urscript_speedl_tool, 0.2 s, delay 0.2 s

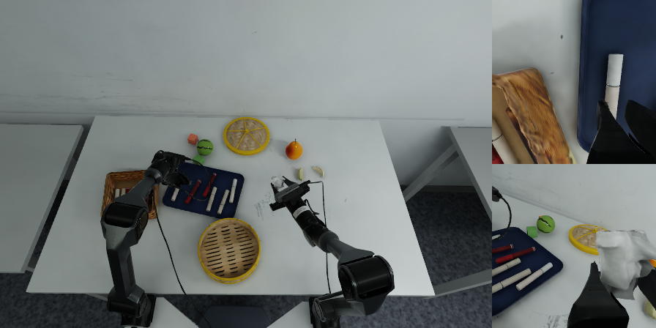R 129 863 477, -42 24 88, 87 -15 46, 43. L -268 995 542, -6 99 16, 97 9 -21, 24. Camera 1045, 1 84 54, 100 -2 0

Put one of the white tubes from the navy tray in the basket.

speedl(in_tool([0.000, 0.000, 0.000, 0.00, 0.00, 0.00]), a=5) # right
rq_move(158) # right
speedl(in_tool([0.001, 0.001, -0.002, 0.00, 0.00, 0.00]), a=5) # left
rq_move(196) # left
